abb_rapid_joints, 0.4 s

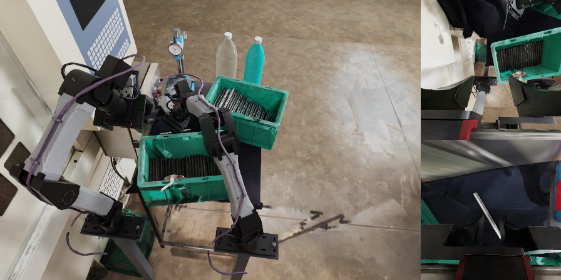R joints 31 139 114 -39 -27 -42, 441 102 19, 11 60 -79, 98 -17 0, 37. L joints -21 72 100 -92 -11 -19, 199 176 301, 47 2 -88, 2 -100 -1, 87. Camera -326 -149 956, 61 8 -79, 13 -99 0
T_ROB_R: MoveAbsJ [31.1,138.5,113.9,-38.5,-27.3,-42.4], vmax, fine, tool0;
T_ROB_R: g_MoveTo 37.1;
T_ROB_L: MoveAbsJ [-20.5,72.2,100.1,-91.7,-10.8,-19.2], vmax, fine, tool0;
T_ROB_L: g_MoveTo 87.0;

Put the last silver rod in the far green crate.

T_ROB_R: MoveAbsJ [31.3,139.3,112.4,-36.7,-27.0,-42.3], vmax, fine, tool0;
T_ROB_R: g_MoveTo 32.9;
